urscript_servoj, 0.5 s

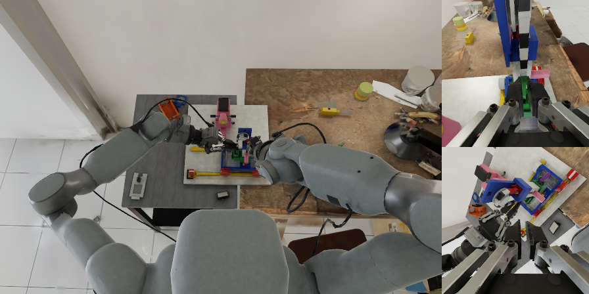R joints -76 -69 57 133 -117 14 18, 395 -69 289, 42 23 -88, -72 -50 -48, 11. L joints 0 -44 48 -89 -50 9 50, 464 -33 159, -3 -87 -49, -100 3 0, 7. Camera -7 4 1229, 40 2 -91, 1 -100 -1
servoj([-1.3250, -1.2128, 0.9880, 2.3238, -2.0390, 0.2511, 0.3063]) # right
rq_move(228) # right
servoj([-0.0054, -0.7638, 0.8365, -1.5561, -0.8654, 0.1495, 0.8765]) # left
rq_move(237) # left

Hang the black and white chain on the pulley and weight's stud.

rq_move(223) # right
servoj([-0.0082, -0.7678, 0.8366, -1.5500, -0.8636, 0.1499, 0.8787]) # left
rq_move(255) # left
